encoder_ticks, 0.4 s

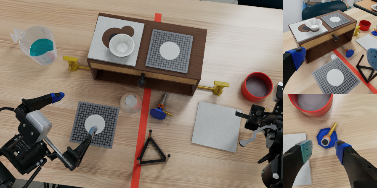R joints 10 31 -5 67 33 -1 -46, 330 -308 63, 49 -7 -87, -15 -99 0, 34. L joints 46 -33 -9 120 -22 -25 -6, 224 125 235, 79 -57 -23, -58 -81 0, 94. Camera 66 -31 899, 31 5 -95, 16 -99 0
2159,2396,1991,2806,2424,2035,1529,34,2568,1670,1941,3409,1802,1765,1981,94

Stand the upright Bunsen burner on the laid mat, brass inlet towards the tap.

2193,2380,1977,2731,2414,2051,1566,0,2568,1670,1941,3409,1802,1765,1981,94
